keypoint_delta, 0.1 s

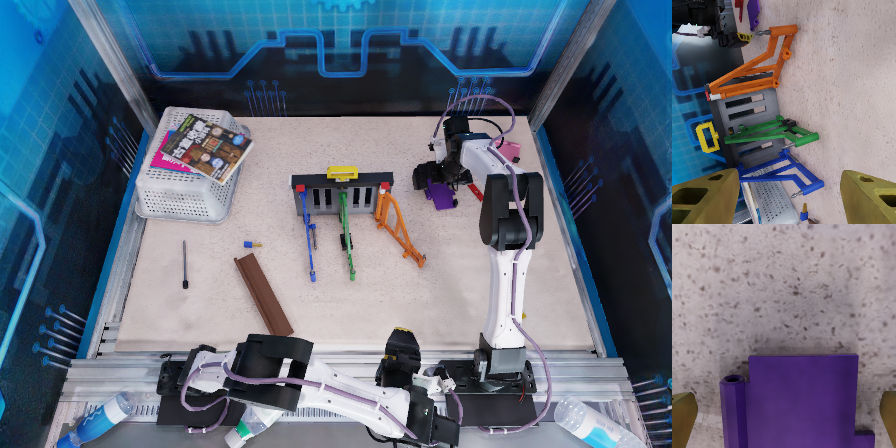R 270 948 664, -10 96 27, 98 6 18, 92. L 115 844 205, 12 41 90, -14 91 -39, 51. Camera 970, -1 87 49, 100 1 0

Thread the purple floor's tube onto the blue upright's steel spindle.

R500505500495500497504500498 L500500500500500500500500500
